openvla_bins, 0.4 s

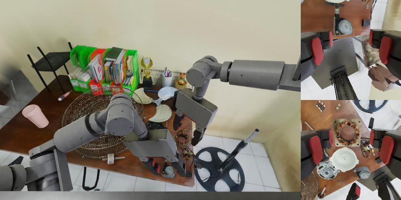R 200 194 810, 1 71 71, 66 53 -53, 106. L 88 334 676, 39 72 57, 88 -13 -45, 106. Base. Camera 799, 0 -72 -70

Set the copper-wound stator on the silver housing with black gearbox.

128 128 128 128 128 128 255 128 128 128 128 128 128 255 131 127 128
